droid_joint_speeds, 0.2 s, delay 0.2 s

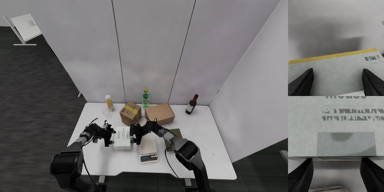R joints 42 127 -94 37 46 -75, 321 111 90, -5 60 -80, 100 7 -1, 60. L joints 6 93 -51 -36 46 -61, 312 240 92, 19 -42 -89, 98 6 19, 61. Camera -42 19 956, 66 2 -75, 4 -100 1

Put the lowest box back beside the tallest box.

[-0.01, 0.06, 0.10, 0.09, -0.11, -0.14, 0.39, 0.00, 0.12, 0.08, -0.16, -0.13, 0.22, 0.39]
